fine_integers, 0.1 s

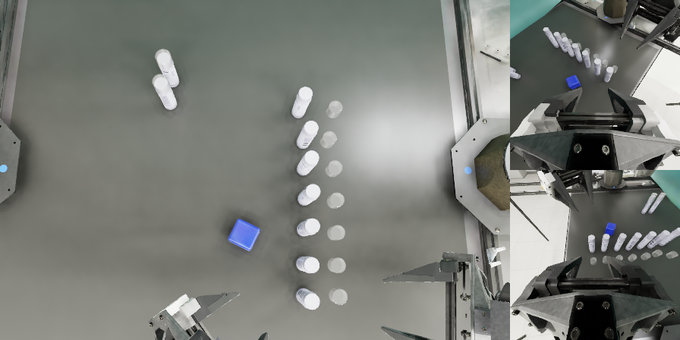R -203 -212 130, 8 85 -51, 100 -9 1, 55. L -222 -10 141, 47 -59 -65, -79 -61 -3, 56. Camera -137 -3 677, 21 -3 -98, 1 -100 4
-20321,-21212,12999,-16795,-15360,-9577,5511,-22204,-1005,14149,23048,-11571,10745,5556

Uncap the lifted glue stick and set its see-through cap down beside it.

-20507,-21533,13491,-16741,-15440,-9551,5626,-22520,-332,15031,22835,-11534,10581,5640
